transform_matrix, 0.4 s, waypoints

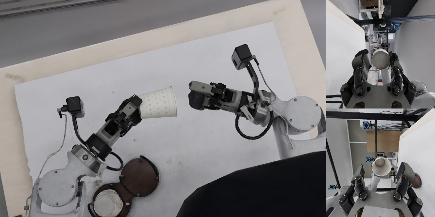R 391 -60 254, 51 86 -4, 1 -5 -100, 95. L 391 67 254, 58 -81 -6, -1 -8 100, 56. Camera 188 57 1151, 19 -5 -98, -25 -97 0
right matrix: 0.860 0.014 0.510 0.391 -0.509 -0.053 0.859 -0.060 0.039 -0.998 -0.039 0.254; gripper: 0.095
left matrix: 0.812 -0.009 0.584 0.391 0.582 -0.076 -0.810 0.067 0.051 0.997 -0.056 0.254; gripper: 0.056

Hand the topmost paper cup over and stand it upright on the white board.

right matrix: 0.865 -0.004 0.502 0.391 -0.502 -0.005 0.865 -0.054 -0.001 -1.000 -0.006 0.254
left matrix: 0.778 -0.002 0.628 0.399 0.628 0.002 -0.778 0.061 0.000 1.000 0.002 0.254; gripper: 0.052
